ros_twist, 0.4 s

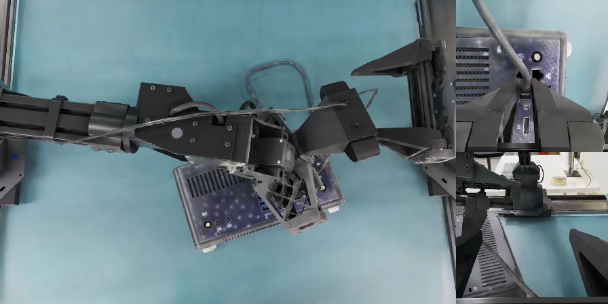R 2 -181 303, 1 100 2, 100 -1 1, 71. L -87 -112 230, -6 -48 -88, -93 -28 22, 7. Camera -167 -1 808, 21 -1 -98, -2 -100 0

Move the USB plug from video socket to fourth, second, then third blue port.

right_twist: {linear: {x: 0.000, y: 0.000, z: 0.000}, angular: {x: 0.00, y: 0.00, z: 0.00}}
right_gripper: {position: 0.071}
left_twist: {linear: {x: -0.018, y: 0.028, z: 0.025}, angular: {x: -0.18, y: -0.20, z: 0.03}}
left_gripper: {position: 0.000}
